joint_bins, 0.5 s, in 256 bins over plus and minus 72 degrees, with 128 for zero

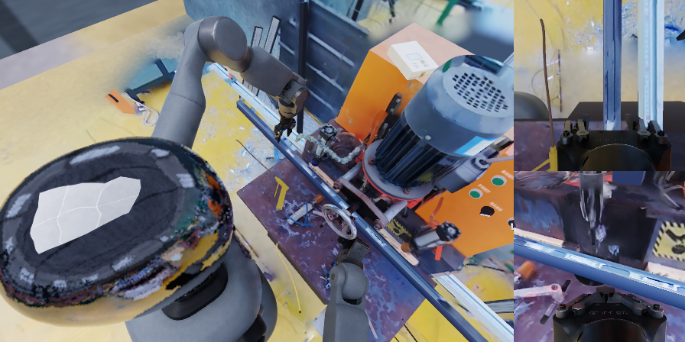R joints -56 50 -12 110 49 -38 21, 506 -92 65, 69 34 -63, 44 -90 0, 0. L joints 128 55 -39 -79 121 -8 -43, 515 388 103, 0 2 -100, 100 9 1, 57. Camera 52 -110 1016, 26 40 -88, 84 -54 0

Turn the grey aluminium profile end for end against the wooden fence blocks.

138 129 117 119 132 134 130 0 123 125 131 126 130 130 126 145
